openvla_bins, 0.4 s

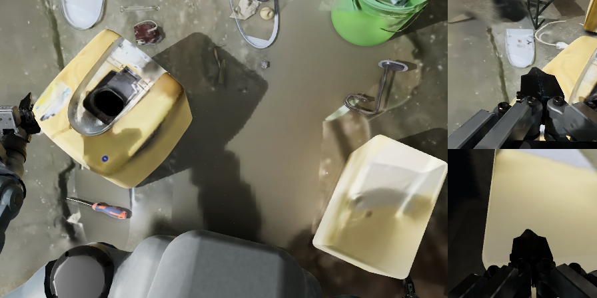R 496 339 1155, -7 -96 25, 0 25 97, 0. L -483 -133 1061, -3 -80 60, 100 -3 0, 0. Camera 1443, 0 -21 -98

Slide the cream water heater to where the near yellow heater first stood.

122 127 128 130 128 127 0 128 128 128 128 128 128 0
